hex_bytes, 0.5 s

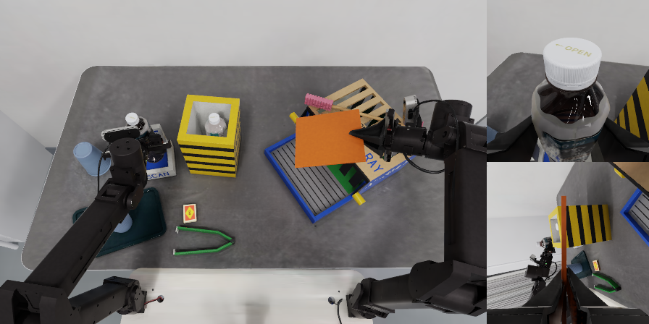R 250 573 343, -84 38 40, 33 93 -17, 4. L -278 690 414, -15 41 90, 98 -2 17, 54. Camera 893, 0 90 43, 100 0 0

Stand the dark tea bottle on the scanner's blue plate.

800800800800800800FFF72480386E800800800D81
